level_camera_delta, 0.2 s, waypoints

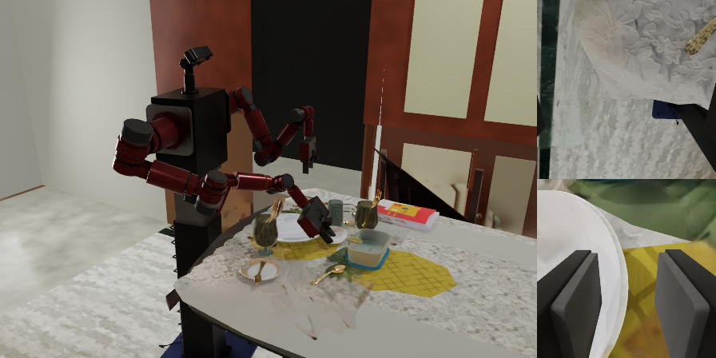R 232 822 1606, 61 79 -8, -36 19 -91, 26. L 192 739 2178, 2 100 -1, -31 -1 -95, 78. Camera 859, 0 34 94, 100 0 0

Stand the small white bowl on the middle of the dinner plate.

R502502500500500500493
